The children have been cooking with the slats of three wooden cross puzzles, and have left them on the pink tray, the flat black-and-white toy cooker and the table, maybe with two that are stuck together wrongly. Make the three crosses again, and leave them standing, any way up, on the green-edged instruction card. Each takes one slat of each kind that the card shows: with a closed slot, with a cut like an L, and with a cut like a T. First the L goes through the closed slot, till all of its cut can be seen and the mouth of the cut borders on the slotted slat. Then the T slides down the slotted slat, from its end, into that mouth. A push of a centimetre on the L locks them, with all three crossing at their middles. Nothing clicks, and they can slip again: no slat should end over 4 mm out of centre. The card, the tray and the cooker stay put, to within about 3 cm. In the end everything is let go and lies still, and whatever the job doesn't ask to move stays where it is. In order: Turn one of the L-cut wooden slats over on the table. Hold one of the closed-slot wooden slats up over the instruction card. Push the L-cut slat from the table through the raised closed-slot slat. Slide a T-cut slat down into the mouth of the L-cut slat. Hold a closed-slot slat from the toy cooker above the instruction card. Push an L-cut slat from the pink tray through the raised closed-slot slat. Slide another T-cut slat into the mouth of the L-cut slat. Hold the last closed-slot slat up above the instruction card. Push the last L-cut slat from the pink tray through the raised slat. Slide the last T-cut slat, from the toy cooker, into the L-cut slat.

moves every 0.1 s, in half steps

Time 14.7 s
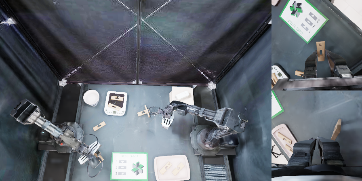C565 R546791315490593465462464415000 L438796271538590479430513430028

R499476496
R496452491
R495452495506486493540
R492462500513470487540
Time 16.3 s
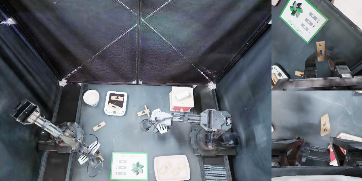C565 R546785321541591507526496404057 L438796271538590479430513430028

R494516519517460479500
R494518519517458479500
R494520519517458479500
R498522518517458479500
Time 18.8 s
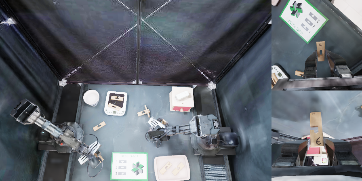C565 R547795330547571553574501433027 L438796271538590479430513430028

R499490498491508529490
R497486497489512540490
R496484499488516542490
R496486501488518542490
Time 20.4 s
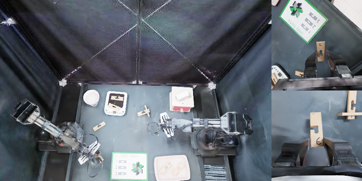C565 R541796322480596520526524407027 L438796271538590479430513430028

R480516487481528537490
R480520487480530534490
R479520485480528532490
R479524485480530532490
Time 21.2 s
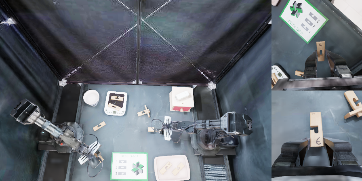C565 R535804316452587511491508401027 L438796271538590479430513430028

R489524493490516516490
R493522496493512513490
R495522495493510511490
R495520497495508511490
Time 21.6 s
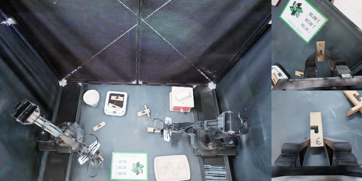C565 R534808315446583512481502402027 L438796271538590479430513430028

R493518496495508511490
R495518495495508511490
R495516495496508509490
R497510497497504505490
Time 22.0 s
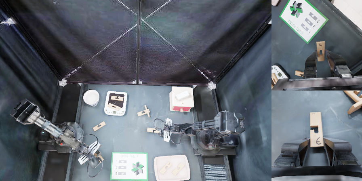C565 R534811315441580512477499403027 L438796271538590479430513430028

R498504500
hold
hold
hold
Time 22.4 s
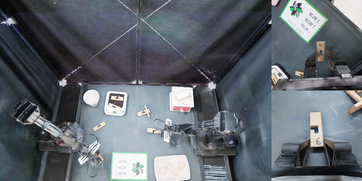C565 R534811314441580512478498402027 L438796271538590479430513430028

hold
R500502502500502502514
R500502502500502502514
R500500502500502500512
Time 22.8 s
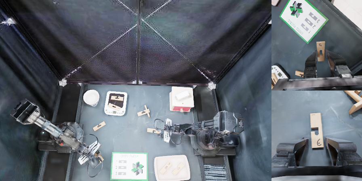C565 R533811314440579512477498403038 L438796271538590479430513430028

hold
hold
hold
hold
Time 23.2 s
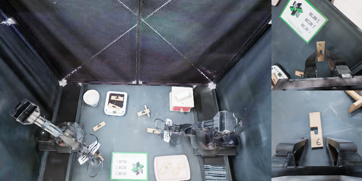C565 R534811315441580513476498403039 L438796271538590479430513430028

R498492500497498487510
R500488500494498472510
R496480501494498464506
R497480503493498461500
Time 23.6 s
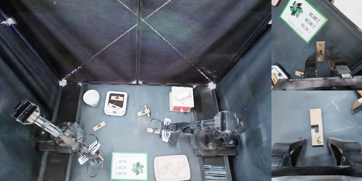C565 R535811314456589509478499402049 L438796271538590479430513430028

R497482503493498461500
R497484503493498461500
R499488504493500459500
R499488506493500459500
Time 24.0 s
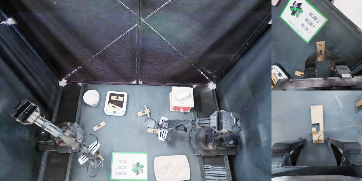C565 R536809313477597504479499402049 L438796271538590479430513430028

R499490504493500459500
R499490504493500459500
R497490505496500474500
R495492505498500489500
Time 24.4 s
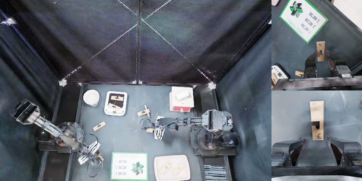C565 R537808313501600499480499402049 L438796271538590479430513430028

R493492504
R493494504
R493492504
R493492504
R493492504
R491492504
R491492504
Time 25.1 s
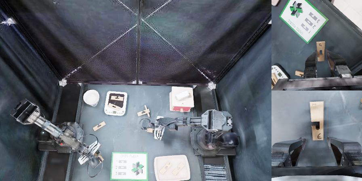C565 R536808313501600499480499402049 L438796271538590479430513430028

R493494504
R495496503
R495496503
R495496503
R495496503
R495496503
R497496503
R498498501
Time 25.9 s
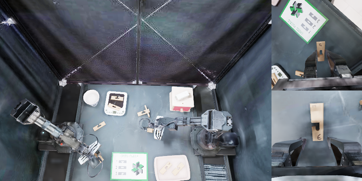C565 R536808314501600499480500402049 L438796271538590479430513430028

R499498504
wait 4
R501506502500498502500
R505512503501496502500
R510518502
R512522501
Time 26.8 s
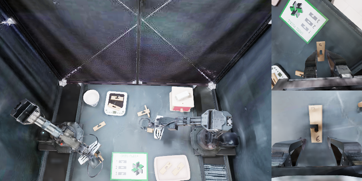C565 R535809314498600500481500402049 L438796271538590479430513430028

R510524500
R511526498
R511526496
R511520498
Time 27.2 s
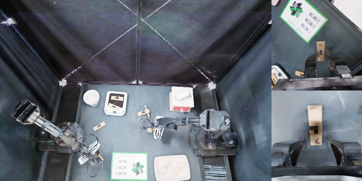C565 R535812315498600500481500402049 L438796271538590479430513430028

R511514496
R513510497
R511508498
R511508496
R511508496
R513508497
R511508496
R511508496
R511508496
R511508496
R511508496
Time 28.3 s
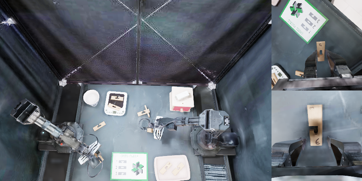C565 R535812315499600500481500402049 L438796271538590479430513430028

R509506498
R507504497
R507504497
R507504497499498498460 L503486503493498488490
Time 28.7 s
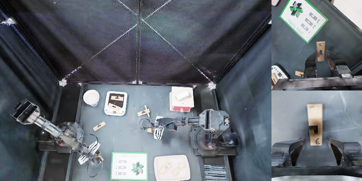C565 R535812314499600500481500402042 L439796271539590478430513430028

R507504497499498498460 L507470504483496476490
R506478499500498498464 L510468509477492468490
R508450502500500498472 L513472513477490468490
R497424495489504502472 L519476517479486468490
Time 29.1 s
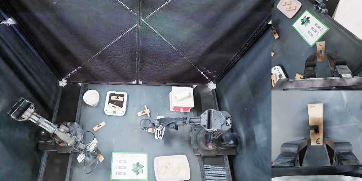C565 R537809314501600499482499402028 L441789271556577469436516425028

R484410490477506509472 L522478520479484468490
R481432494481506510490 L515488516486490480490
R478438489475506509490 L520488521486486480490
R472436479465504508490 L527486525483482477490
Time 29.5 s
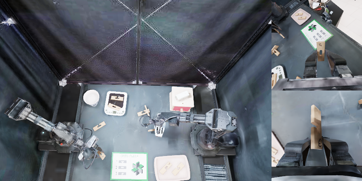C565 R536799312499599485480485403010 L445785274569564466444518419028

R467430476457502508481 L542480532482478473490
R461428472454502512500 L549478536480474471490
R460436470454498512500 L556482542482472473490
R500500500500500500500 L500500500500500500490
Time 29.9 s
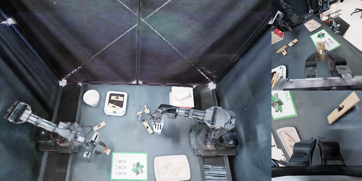C565 R531789308494592462481462410000 L454780279583548470458516411028

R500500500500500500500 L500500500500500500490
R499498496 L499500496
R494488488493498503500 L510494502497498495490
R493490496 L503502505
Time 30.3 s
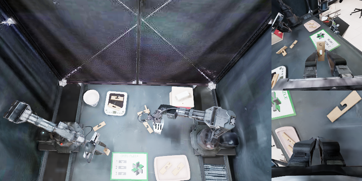C565 R532790308495593462480462409000 L453780278582547469457516411028

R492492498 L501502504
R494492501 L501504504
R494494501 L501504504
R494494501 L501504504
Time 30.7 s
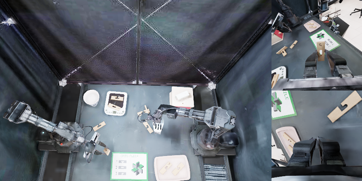C565 R532790308495592462481462410000 L453779278582547469457517411028

R494494501 L501504504
R494494501 L501506504
R496496501 L501504504
R501502504502500500500 L501504504
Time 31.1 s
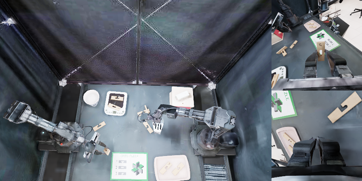C565 R531790308495592462481462410000 L453780278582547469457517411028

R505506505 L501504504
R503504503 L501504504
R506506501 L501504504
R506504501 L501504504
